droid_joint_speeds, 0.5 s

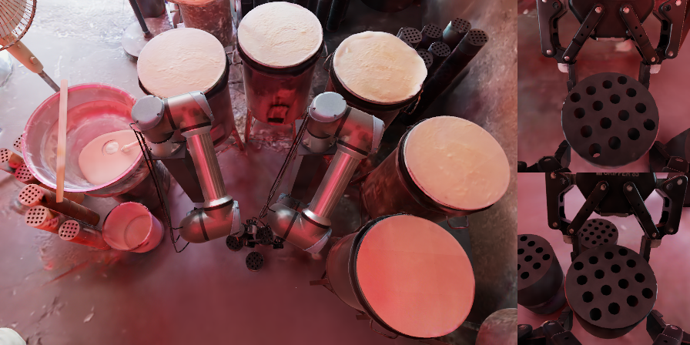R joints -120 31 85 -222 -120 -119, -298 -127 167, 6 56 -83, 100 -9 1, 81. L joints -75 29 83 -215 -59 114, -291 -56 164, -5 -55 -83, -99 10 0, 82. Camera -571 -51 1834, 37 -1 -93, -3 -100 0

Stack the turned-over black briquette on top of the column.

[-0.07, -0.05, 0.11, -0.19, 0.11, -0.31, 0.32, -0.07, -0.18, 0.12, 0.26, 0.04, -0.36, 0.31]
